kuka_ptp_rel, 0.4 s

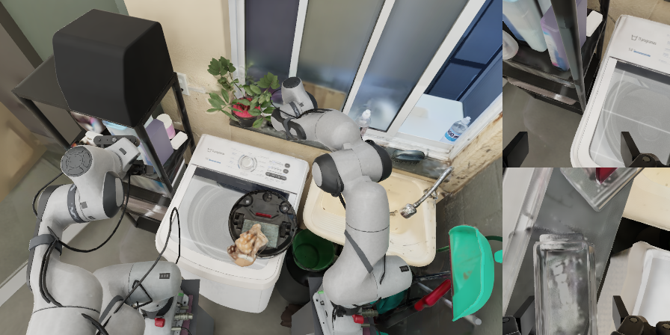R joints 11 39 0 -85 -16 125 112, 723 -233 336, 9 -21 -97, -100 2 -9, 72. L joints 4 -63 6 -161 3 126 7, 350 389 593, 47 1 -88, 0 -100 -1, 88. Camera -171 9 1438, 53 -1 -85, -1 -100 1

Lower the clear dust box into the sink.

R: PTP_REL {A1 -0.01, A2 0.54, A3 -0.08, A4 0.09, A5 -0.03, A6 0.42, A7 0.02}
R: GRIP(72.1)
L: GRIP(88.1)
